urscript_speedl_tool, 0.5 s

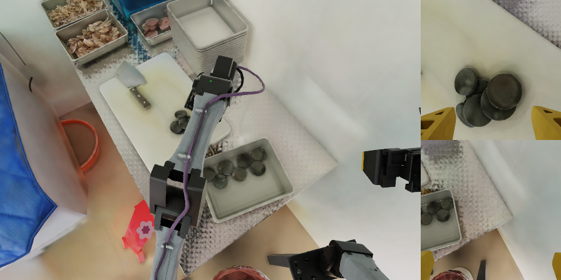R 336 392 163, -1 76 65, 100 -5 7, 93. L -28 636 421, -26 87 42, 89 39 -25, 58. Camera 750, 0 90 44, 100 0 0

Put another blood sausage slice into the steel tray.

speedl(in_tool([0.000, 0.000, 0.000, 0.00, 0.00, 0.00]), a=5) # right
rq_move(0) # right
speedl(in_tool([0.000, 0.001, 0.001, 0.01, 0.00, -0.01]), a=5) # left
rq_move(98) # left
